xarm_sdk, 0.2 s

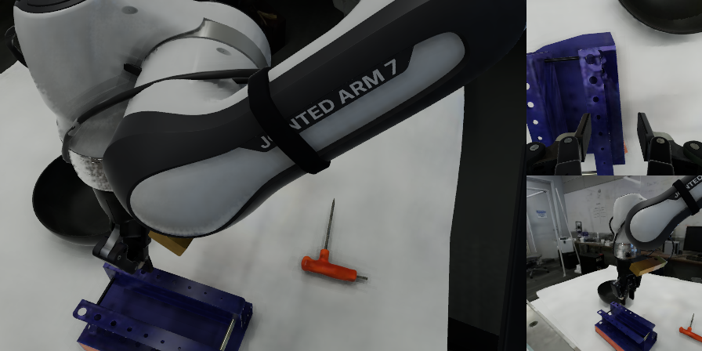R 608 223 115, 0 1 -100, -3 -100 -1, 46. Camera 372 440 622, 25 -57 -78, -92 -39 0
arm.set_servo_cartesian([608.4, 223.4, 115.4, -179.7, -0.3, -1.5])
arm.set_gripper_position(441)

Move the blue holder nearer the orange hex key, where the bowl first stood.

arm.set_servo_cartesian([587.6, 227.3, 118.6, -179.7, -0.2, 1.9])
arm.set_gripper_position(446)
